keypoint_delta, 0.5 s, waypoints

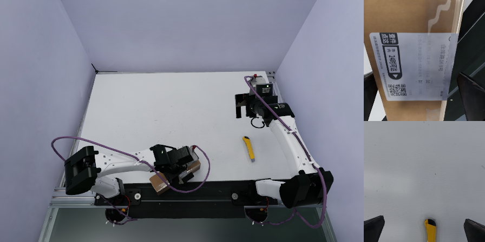R 302 740 507, -1 70 72, 99 -9 11, 95. L -36 898 258, 27 95 16, 53 -1 -85, 95. Camera 952, 0 86 52, 100 -1 0

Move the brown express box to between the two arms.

R500500500 L505515507500499502501498503
